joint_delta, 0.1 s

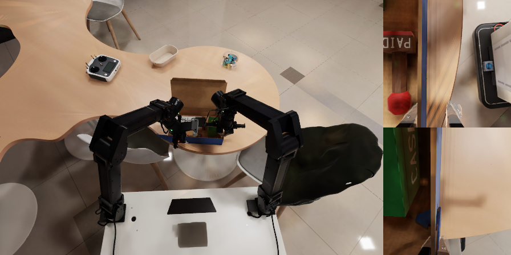R joints 24 107 80 -65 -1 31, 309 -160 66, -8 1 -100, -11 -99 0, 5. L joints -36 112 81 -48 23 60, 299 17 51, -11 -42 -90, -99 13 6, 22. Camera -145 12 875, 53 -3 -85, -5 -100 1

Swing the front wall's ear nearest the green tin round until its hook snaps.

R501501498508502502495 L502497507499487500499
